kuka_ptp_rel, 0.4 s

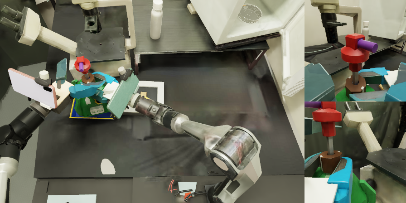R joints 39 104 -58 -25 -45 156, 416 151 219, 61 80 -2, 80 -61 -1, 38. L joints 17 73 -48 81 -52 69, 421 153 283, 79 -61 -7, -61 -79 2, 19. Camera -2 10 846, 45 -10 -89, -12 -99 5

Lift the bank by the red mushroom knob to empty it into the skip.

R: PTP_REL {A1 -0.22, A2 0.09, A3 -0.13, A4 -0.63, A5 -0.13, A6 0.52}
R: GRIP(27.2)
L: PTP_REL {A1 0.55, A2 0.70, A3 1.74, A4 -3.08, A5 -2.62, A6 4.04}
L: GRIP(32.1)
